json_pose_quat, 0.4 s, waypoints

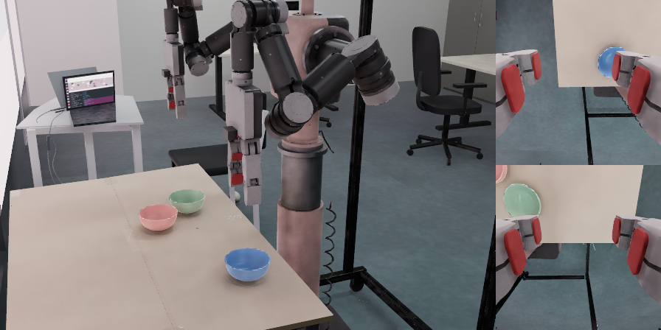R 334 -425 319, -2 -1 -100, 3 -100 1, 106. L 339 426 332, -1 2 -100, -1 -100 -2, 105. Base. Camera 721 1618 858, -29 -89 -34, -95 31 0
{"right": {"position": [0.334, -0.425, 0.319], "rotation": [0.006, 1.000, 0.017, -0.009], "gripper": 0.106}, "left": {"position": [0.339, 0.426, 0.332], "rotation": [0.008, -1.000, 0.007, 0.004], "gripper": 0.105}, "base": [0.000, 0.000, 0.000]}

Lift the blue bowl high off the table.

{"right": {"position": [0.334, -0.425, 0.320], "rotation": [0.005, 1.000, 0.017, -0.009]}, "left": {"position": [0.340, 0.426, 0.332], "rotation": [0.008, -1.000, 0.008, 0.003]}, "base": [0.013, 0.000, 0.000]}
